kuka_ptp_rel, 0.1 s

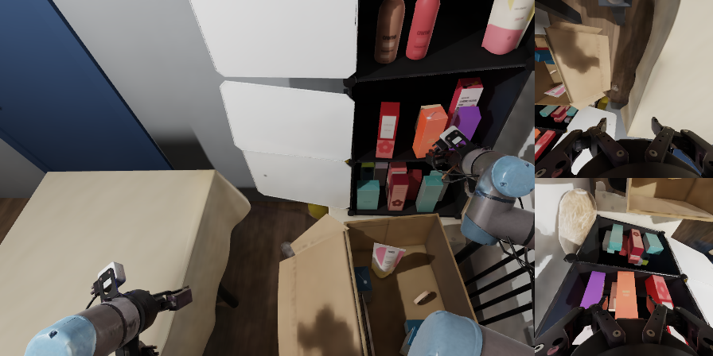R joints 59 -69 95 -162 -64 -22, 770 -414 459, 79 5 -61, -6 100 0, 78. L joints 73 -126 111 -103 -81 -16, 377 316 590, 51 1 -86, -3 100 -1, 88. Camera 160 -42 1254, 59 15 -79, -1 -98 -20

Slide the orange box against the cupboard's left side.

R: PTP_REL {A1 0.41, A2 1.49, A3 -0.63, A4 -1.04, A5 -0.32, A6 0.35}
R: GRIP(77.2)
